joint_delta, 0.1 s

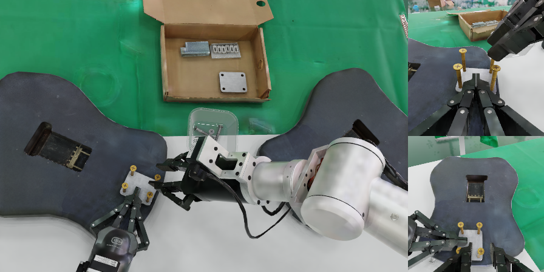R joints 42 16 -152 87 36 -49 77, 354 123 103, 26 55 -80, 91 -42 1, 31. L joints 6 -7 79 -50 -141 52 62, 328 169 62, 88 -34 -33, -36 -93 0, 0. Camera 136 198 885, 35 -19 -92, -8 -98 18

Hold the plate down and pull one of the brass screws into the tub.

R498492496480501507495476 L503500501496501493497500
